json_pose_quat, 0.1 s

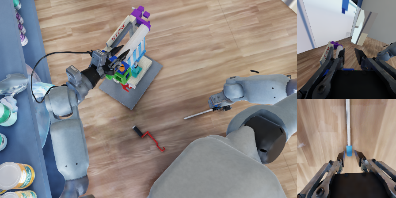R 108 -468 17, -1 -2 -100, 88 -47 0, 32. L 499 -228 475, 3 -97 -22, -98 -8 21, 30. Camera 116 44 1433, 19 -20 -96, -72 -69 0
{"right": {"position": [0.108, -0.468, 0.017], "rotation": [0.005, 0.858, 0.514, -0.010], "gripper": 0.032}, "left": {"position": [0.499, -0.228, 0.475], "rotation": [0.478, 0.617, -0.480, 0.400], "gripper": 0.030}}

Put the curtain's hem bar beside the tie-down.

{"right": {"position": [0.107, -0.468, 0.016], "gripper": 0.028}}
